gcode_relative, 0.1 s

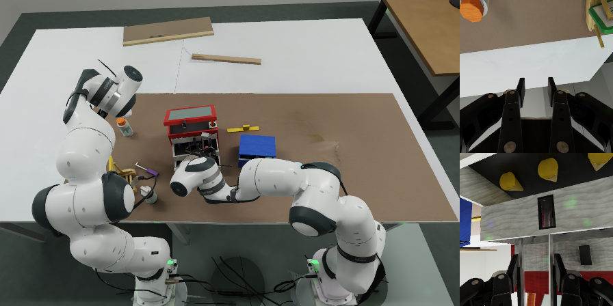R 495 166 137, 86 -19 -48, 24 97 5, 44. L 547 614 279, 4 68 -73, -99 13 7, 34. Camera -143 49 1130, 51 0 -86, 0 -100 -1

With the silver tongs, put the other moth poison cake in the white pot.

T1 G91 G1 X0.7 Y1.0 Z0.2 A0.3 B-0.1 C0.1 S4.4
T2 G91 G1 X-0.3 Y-0.1 Z0.0 A0.0 B0.0 C0.0 S33.8
